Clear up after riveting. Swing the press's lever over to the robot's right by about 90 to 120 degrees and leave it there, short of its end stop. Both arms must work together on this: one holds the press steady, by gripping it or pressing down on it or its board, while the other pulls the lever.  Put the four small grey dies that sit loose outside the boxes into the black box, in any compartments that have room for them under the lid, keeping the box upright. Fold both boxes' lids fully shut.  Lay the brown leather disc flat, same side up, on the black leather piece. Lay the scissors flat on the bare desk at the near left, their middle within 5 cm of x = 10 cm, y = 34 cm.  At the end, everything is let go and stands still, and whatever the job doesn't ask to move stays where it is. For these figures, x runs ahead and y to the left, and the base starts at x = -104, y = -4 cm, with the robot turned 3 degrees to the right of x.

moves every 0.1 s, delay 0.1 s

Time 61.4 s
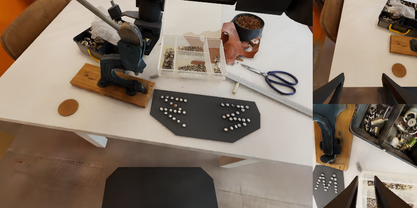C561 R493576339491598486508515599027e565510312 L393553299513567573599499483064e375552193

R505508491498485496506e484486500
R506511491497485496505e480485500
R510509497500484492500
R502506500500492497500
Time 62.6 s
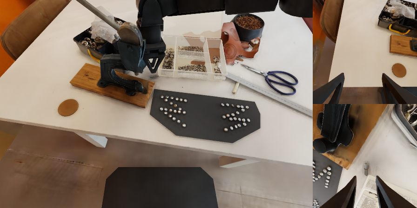C561 R497588332503598479480521596033e555507312 L393553299513567573599499483064e375552193

R500503499
R500504498e497499500
R500503498e497499500
hold
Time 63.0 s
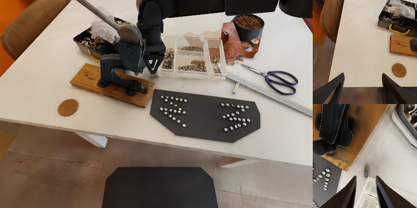C561 R497589331502598479480521596033e555507312 L393553299513567573599499483064e375552193

R499499500
R498498501
R498498501
R498498501
R498498501
R498498501
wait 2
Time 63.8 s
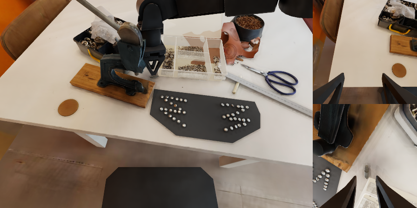C561 R497590331503598479480521596033e555507312 L393553299513567573599499483064e375552193

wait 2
R501505500
R503510500
R503511499
R504512497
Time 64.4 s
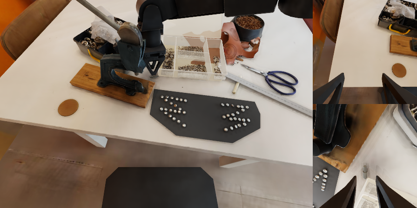C561 R497591332503598480479520596033e555507312 L393553299513567573599499483064e375552193

R504511498
R504509498
R503510498
R504510498
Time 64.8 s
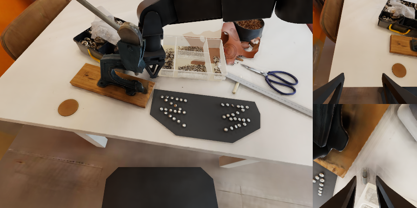C561 R497594331503598480479520596033e555509312 L393553299513567573599499483064e375552193

R504510498
R504509499
R504507499
R504507499e505510501
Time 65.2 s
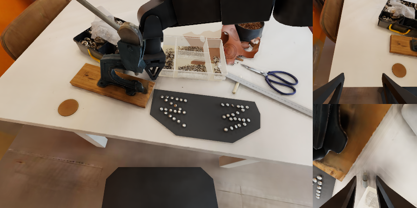C561 R497595331503598480479520596033e555511313 L393553299513567573599499483064e375552193

R504507499499501499494e505510501
R502508497499501500494
R503507497498501500487
R504507496498500500487
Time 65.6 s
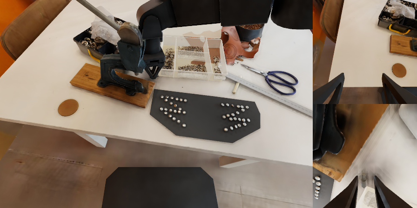C561 R496595331504598482479519596025e555512313 L393553299513567573599499483064e375552193

R503507496498500500487
R503506497498500500491
R504506497498501500493
R503505498499501499494
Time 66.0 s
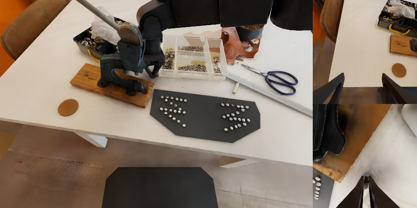C561 R496596331503598481479519596009e555512313 L393553299513567573599499483064e375552193

R504505498499501499495
R503505497498501500495
R503502498
R503499499
R503490501
R502480502
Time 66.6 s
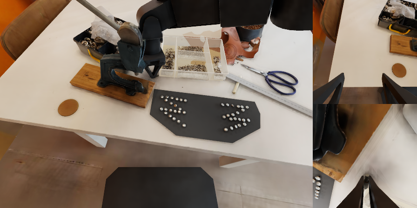C561 R497596330504598480479520596008e555511313 L393553299513567573599499483064e375552193

R501469505
R501460507
R502473506
R502490503e502489498
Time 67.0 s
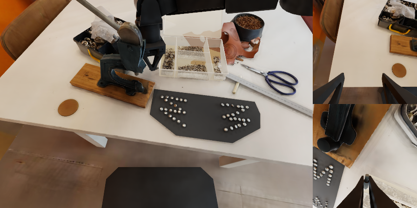C561 R497585332505598480479521596008e555506312 L393553299513567573599499483064e375552193

R503499500e501496499
R504501499
R501499499
hold
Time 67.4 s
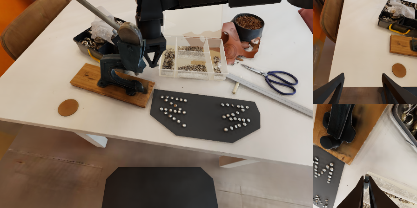C561 R497584332504598480479520596008e556504312 L393553299513567573599499483064e375552193

R502499499
R502499500
R502499499
R502499499
R501499499
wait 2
R502499500
R501497502500503501492
R499496503501506501492
R498492505501509502492
R497489507501511503492
R496487511502514505492
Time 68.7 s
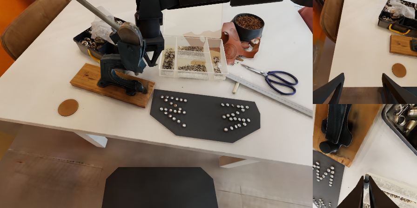C561 R495583333501598481488519597008e556503311 L393553299513567573599499483064e375552193

R494486511503517506492
R494484511503518505492
R494484510503516505492
R492485510503516506492
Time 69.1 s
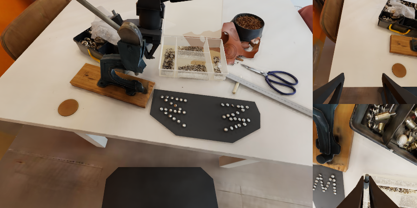C561 R493579338491599487512514598008e559500311 L393553299513567573599499483064e375552193

R493485510502517506492
R493487510502517505492
R492488511503517505492
R491490511503517506492
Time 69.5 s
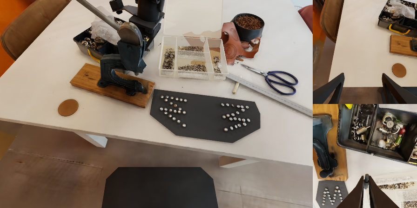C561 R489575343482598495537511592008e561498310 L393553299513567573599499483064e375552193

R491492511502516506492
R491494512502516505492
R490496513503517505492
R488498512502517506492e500511503
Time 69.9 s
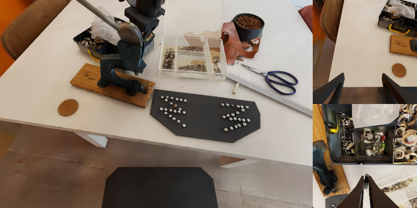C561 R487573350475597506559510580008e561498310 L393553299513567573599499483064e375552193

R485500509502516506492e498515504
R483509507501513506492
R485516506500511504492
R486520506500507502492
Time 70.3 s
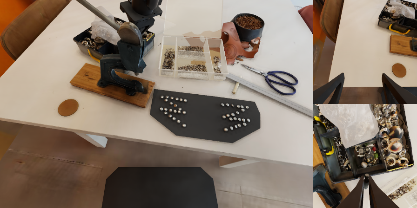C561 R482574355471594517575511565008e560501311 L393553299513567573599499483064e375552193

R490521505
R495518505
R498517505
R499515506e497515502
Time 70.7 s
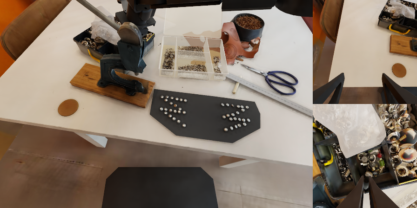C561 R478580356470594517577513562008e555507312 L393553299513567573599499483064e375552193

R499514504e497515502
R497512502
R497506503
R497505504
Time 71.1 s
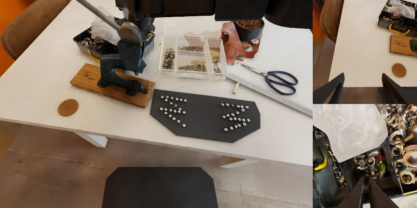C561 R478585357471594517578513562008e554511313 L393553299513567573599499483064e375552193

R498507503
R498509503
R499508502
R500505503
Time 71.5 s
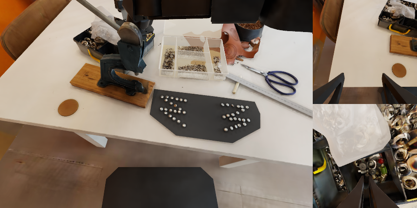C561 R476586357470594517577513562008e553512313 L393553299513567573599499483064e375552193

R500503503
R500503502500500500514
R500503501500500500508
R501503501500501500506
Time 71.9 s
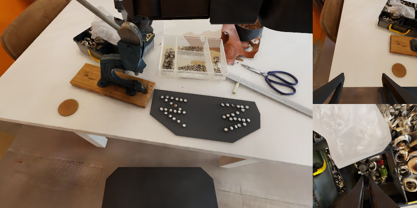C561 R476587358470594517577513562013e553513313 L393553299513567573599499483064e375552193

R501503501
R501503501
R501503501
R501503501
R501503501
R501503501
R501503501
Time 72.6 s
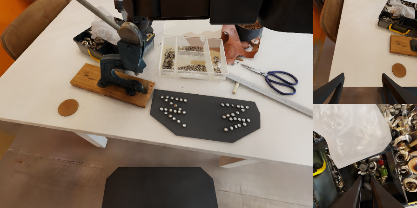C561 R476587358470594517577513562016e553513313 L393553299513567573599499483064e375552193

hold
hold
hold
R503492500
R506485498
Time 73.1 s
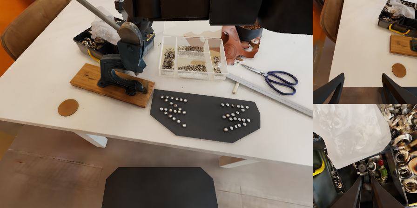C561 R476588358470594517578513562016e553513313 L393553299513567573599499483064e375552193

R510472496
R513460496
R522462504501502505500
R528474507501504509500
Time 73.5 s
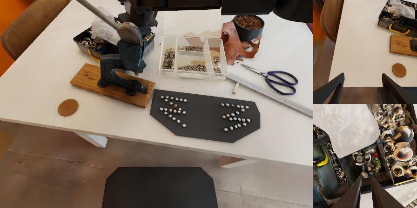C561 R481579357471594518578513561016e559509312 L393553299513567573599499483064e375552193

R535484509500507510500e548507495
R535490508499507509508e546513494
R530494507499506510508
R532495509500506510506
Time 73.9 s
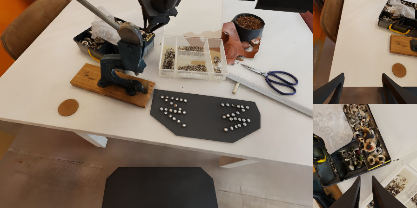C561 R494572362461589523582522553021e575509310 L393553299513567573599499483064e375552193

R523495506500504507500
R524495507499505507506
R525494507499505509506
R532494510499507510500
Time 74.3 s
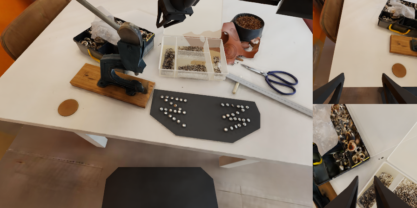C561 R504571367454584527582530548027e586512307 L393553299513567573599499483064e375552193

R529497509499506507500
R525496508500505507506e523513490
R526494510500506509506e524516488
R534494513500508511500
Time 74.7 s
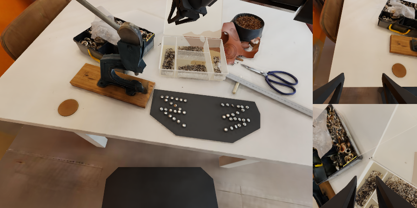C561 R514569370446579530582540542033e595516303 L393553299513567573599499483064e375552193

R531496512500507506500
R530495513500507506506
R528492512500506509506
R535494514500508510500
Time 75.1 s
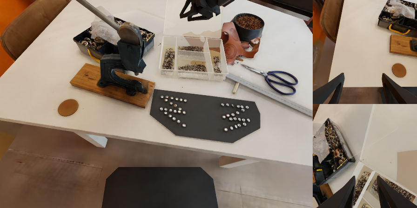C561 R524567374441573535580547536038e603520299 L393553299513567573599499483064e375552193

R533497513500508507500e517514488
R531497512499507507506e515516489
R530495513500507509506
R537494516501509510500
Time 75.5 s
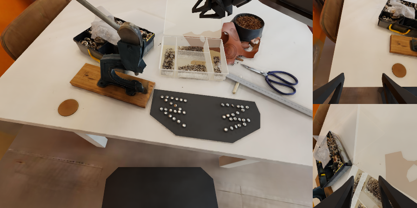C561 R535566379437566540577556530043e609525295 L393553299513567573599499483064e375552193

R533495513500508507500
R533500512499507507506
R530501513500507510506e508519491
R536504515500509509500e507523490
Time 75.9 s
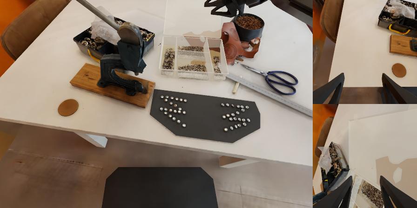C561 R547565384433558547573564524048e613528292 L393553299513567573599499483064e375552193

R530505511500507507500
R526502510500506505500
R523500509500505506500
R522503508500505505500
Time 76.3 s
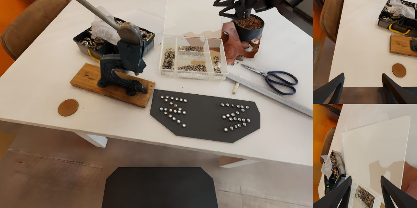C561 R556567388432552552568571519049e614534289 L393553299513567573599499483064e375552193

R520505506499505504500e501513495
R513501504500503503500e501512496
R510499505501503504505
R506499503500501503505
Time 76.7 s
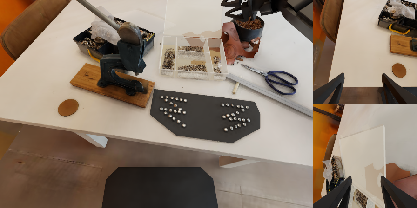C561 R563568390432549555566574515050e615538288 L393553299513567573599499483064e375552193

R506500503500501503500
R506501504500502502500
R505501503
R503500503500501503500e498509499
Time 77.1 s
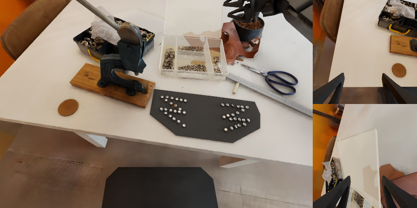C561 R566569391433548557565575514053e615539288 L393553299513567573599499483064e375552193

R504499503500501503500e498510499
R502500502
hold
R500497501
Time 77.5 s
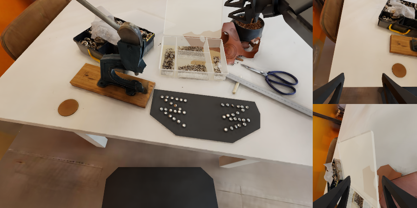C561 R567570391432546557563577513053e614541287 L393553299513567573599499483064e375552193

R500498501
R500498501
R500498500
R499497500
R499497500
R499497500
R499497500
R499497500
R499497500
R499497500
R499498500
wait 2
B506499501
B511499501
B515499500
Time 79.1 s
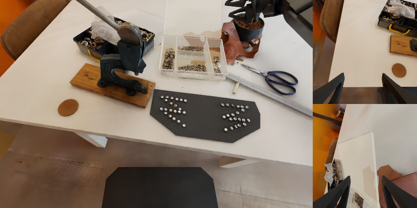C561 R567569392432546557563577513053e614541288 L393553299513567573599499483064e375552193

B518499500
B519499501
B519500501
B519500500
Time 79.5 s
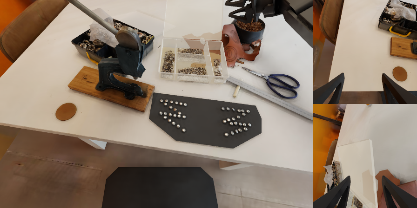C560 R566567396431546556562577514053e615539292 L394551301512567573599499484064e377550194

B519500500
B520500501
B520500501
B520500501
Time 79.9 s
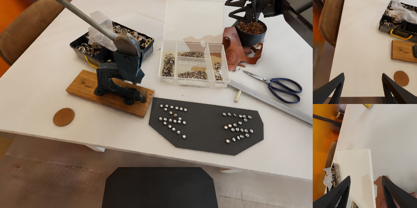C560 R568570395432546557563577513053e615541291 L394554302513567573599499483064e376553195

B515500500
B510500500
B506500500
hold
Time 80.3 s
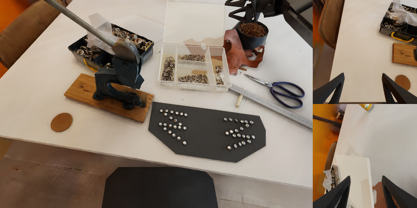C560 R566566393432546558563577513053e613538288 L392550300513567573598499483064e373549194

hold
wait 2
R494506505
R488513509
R482516514
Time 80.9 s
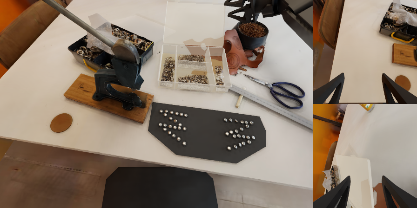C560 R564567393432545558563577514053e611538289 L392550300513567573598499483064e373549194

R482515516
R488507511502499498500
R492495506505497496500
R497480495510493494500
